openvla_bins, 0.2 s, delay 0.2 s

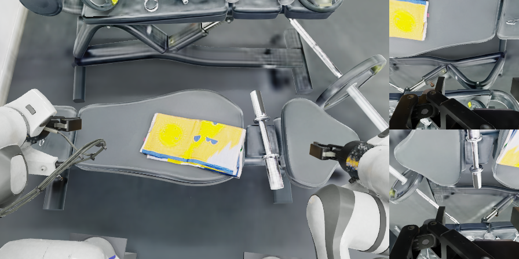R 353 45 767, 4 -13 99, -100 -6 3, 88. L -350 -26 792, 6 -12 99, -99 -10 5, 89. Camera 1126, 1 -37 -93

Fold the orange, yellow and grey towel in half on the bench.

128 128 128 128 128 128 255 148 131 139 122 126 131 158
